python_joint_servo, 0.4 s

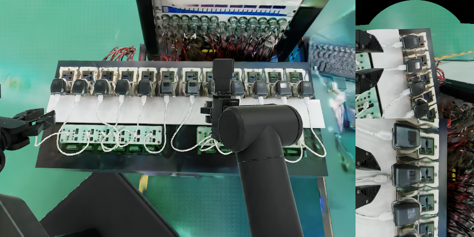R joints -55 -28 62 -93 -75 68 -25, 514 -22 55, 37 30 -88, 70 -71 6, 26. L joints 79 40 -15 -161 38 0 72, 127 272 121, 53 37 -76, 58 -81 0, 30. Camera 229 -148 724, 24 26 -94, 73 -68 0
right.servo_j([-0.968, -0.489, 1.075, -1.617, -1.313, 1.178, -0.429])
right.gripper.move(0.026)
left.servo_j([1.379, 0.690, -0.255, -2.812, 0.661, 0.005, 1.254])
left.gripper.move(0.030)

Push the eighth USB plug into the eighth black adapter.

right.servo_j([-0.966, -0.434, 1.126, -1.526, -1.233, 1.121, -0.377])
right.gripper.move(0.023)
left.servo_j([1.379, 0.690, -0.256, -2.812, 0.660, 0.006, 1.253])
left.gripper.move(0.031)
